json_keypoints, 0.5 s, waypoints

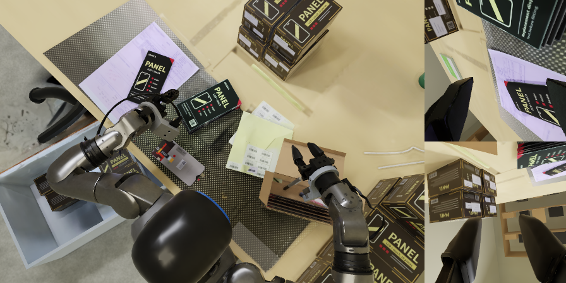R 316 -62 192, 41 71 -58, -82 56 10, 33. L 218 278 90, 74 6 -67, -66 22 -72, 64. Camera 80 7 916, 15 13 -98, 65 -76 0
{"right": {"points": [266.8, -147.3, 261.4, 337.7, -77.4, 189.3, 293.7, -47.6, 194.7]}, "left": {"points": [128.5, 271.3, 170.3, 189.7, 287.8, 60.1, 245.5, 269.0, 120.5]}}

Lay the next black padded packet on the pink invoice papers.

{"right": {"points": [266.7, -147.2, 261.4, 337.8, -77.5, 189.2, 293.6, -47.4, 194.7]}, "left": {"points": [174.1, 242.9, 177.2, 183.7, 237.7, 50.5, 256.2, 211.5, 85.3]}}
